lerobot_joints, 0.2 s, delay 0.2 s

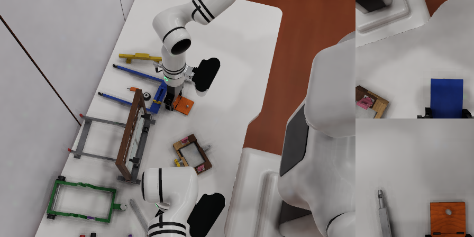R joints 67 97 25 52 -95 61 -125, 361 -153 14, 0 0 -100, 17 99 0, 47. L joints -54 -83 -34 -94 -69 73 -52, 278 154 57, 0 -2 -100, 31 95 -2, 47. Camera 227 260 949, 11 -36 -93, -96 -29 0
{"right_j1.pos": 66.8, "right_j2.pos": 96.7, "right_j3.pos": 25.4, "right_j4.pos": 52.4, "right_j5.pos": -95.5, "right_j6.pos": 60.6, "right_j7.pos": -124.9, "right_grip.pos": 76, "left_j1.pos": -54.4, "left_j2.pos": -83.2, "left_j3.pos": -33.8, "left_j4.pos": -94.4, "left_j5.pos": -68.8, "left_j6.pos": 73.3, "left_j7.pos": -52.1, "left_grip.pos": 76}

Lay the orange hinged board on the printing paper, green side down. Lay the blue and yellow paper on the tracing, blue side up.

{"right_j1.pos": 66.8, "right_j2.pos": 96.7, "right_j3.pos": 25.4, "right_j4.pos": 52.4, "right_j5.pos": -95.4, "right_j6.pos": 60.6, "right_j7.pos": -124.9, "right_grip.pos": 5, "left_j1.pos": -62.3, "left_j2.pos": -91.2, "left_j3.pos": -35.5, "left_j4.pos": -90.8, "left_j5.pos": -69.5, "left_j6.pos": 76.0, "left_j7.pos": -48.9, "left_grip.pos": 5}
